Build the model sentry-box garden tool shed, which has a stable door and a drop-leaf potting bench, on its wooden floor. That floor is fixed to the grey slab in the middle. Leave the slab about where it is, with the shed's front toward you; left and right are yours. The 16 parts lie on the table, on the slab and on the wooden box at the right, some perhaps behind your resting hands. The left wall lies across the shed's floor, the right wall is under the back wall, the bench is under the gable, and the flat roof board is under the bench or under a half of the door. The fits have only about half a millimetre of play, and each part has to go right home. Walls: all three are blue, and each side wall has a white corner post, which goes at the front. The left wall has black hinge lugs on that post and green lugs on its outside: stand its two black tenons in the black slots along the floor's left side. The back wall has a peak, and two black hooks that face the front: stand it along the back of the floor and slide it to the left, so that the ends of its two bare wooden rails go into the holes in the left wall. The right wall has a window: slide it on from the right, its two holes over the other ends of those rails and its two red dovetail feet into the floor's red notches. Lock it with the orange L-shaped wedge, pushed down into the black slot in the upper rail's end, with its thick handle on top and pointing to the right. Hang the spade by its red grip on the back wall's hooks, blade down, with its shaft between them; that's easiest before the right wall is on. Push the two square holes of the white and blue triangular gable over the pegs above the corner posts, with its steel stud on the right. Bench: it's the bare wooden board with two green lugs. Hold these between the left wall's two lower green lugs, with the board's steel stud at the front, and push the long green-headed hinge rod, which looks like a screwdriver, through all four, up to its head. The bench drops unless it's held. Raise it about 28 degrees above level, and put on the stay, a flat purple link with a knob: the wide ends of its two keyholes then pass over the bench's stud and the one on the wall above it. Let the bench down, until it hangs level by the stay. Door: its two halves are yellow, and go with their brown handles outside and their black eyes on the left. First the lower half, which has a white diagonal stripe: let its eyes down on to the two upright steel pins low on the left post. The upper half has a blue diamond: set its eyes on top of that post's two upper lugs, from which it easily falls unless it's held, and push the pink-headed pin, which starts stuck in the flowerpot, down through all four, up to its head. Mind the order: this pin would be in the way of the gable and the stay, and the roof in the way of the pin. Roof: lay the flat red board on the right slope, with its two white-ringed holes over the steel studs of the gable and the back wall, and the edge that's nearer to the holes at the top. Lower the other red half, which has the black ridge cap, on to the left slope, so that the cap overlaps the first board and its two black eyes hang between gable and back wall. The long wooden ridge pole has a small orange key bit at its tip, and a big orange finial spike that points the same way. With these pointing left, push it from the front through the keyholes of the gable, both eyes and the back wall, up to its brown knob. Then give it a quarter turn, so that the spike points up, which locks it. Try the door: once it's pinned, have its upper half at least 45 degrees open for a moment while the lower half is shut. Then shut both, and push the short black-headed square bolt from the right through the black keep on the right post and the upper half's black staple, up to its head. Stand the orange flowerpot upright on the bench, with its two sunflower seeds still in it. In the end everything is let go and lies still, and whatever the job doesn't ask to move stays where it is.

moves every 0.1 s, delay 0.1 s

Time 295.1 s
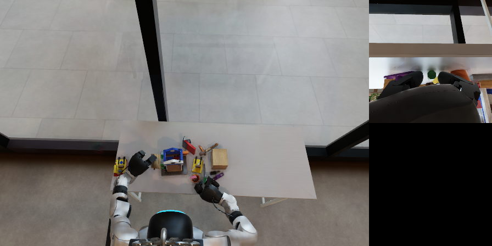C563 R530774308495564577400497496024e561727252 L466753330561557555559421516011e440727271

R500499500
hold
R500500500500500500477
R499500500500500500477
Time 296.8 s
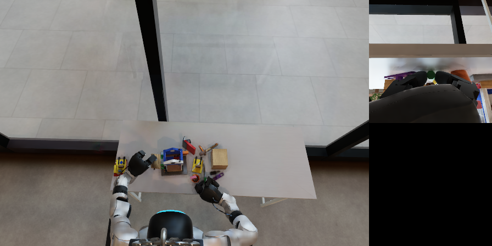C563 R530774308496564577400497497012e561727253 L466753330561557555559421516011e440727271

R500491500
R499483500
R496475501
R496481501
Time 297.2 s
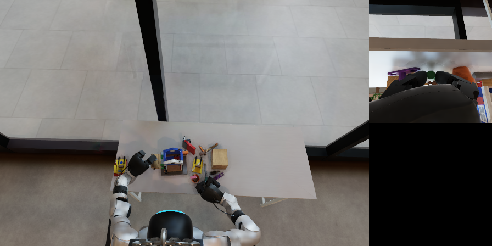C563 R532772307497565576400499497012e563724253 L466753330561557555559421516011e440727271

R495488501
R496495501
R497496502
R498496502
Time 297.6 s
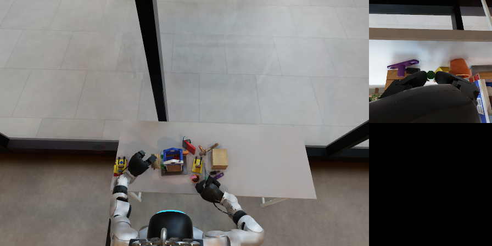C563 R531769307496565576400498497012e565722252 L466753330561557555559421516011e440727271

R498496502
R498497501
R499498501
hold
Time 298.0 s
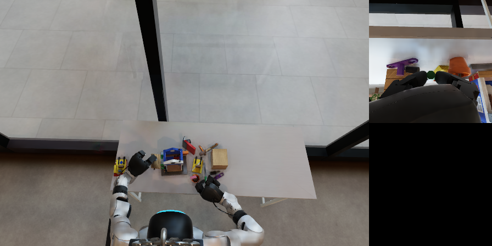C563 R531768308496565576400498497012e565722252 L466753330561557555559421516011e440727271

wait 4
R511492494500500501492
R522484489
R524478486500500503492
R516477488501500505492
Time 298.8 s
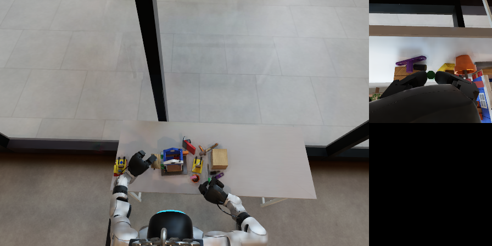C563 R536765305496565576400498497012e568718250 L466753330561557555559421516011e440727271

R509481490501500505492
R505484491501500504492
R502487492500500503492
R500488492500500503492
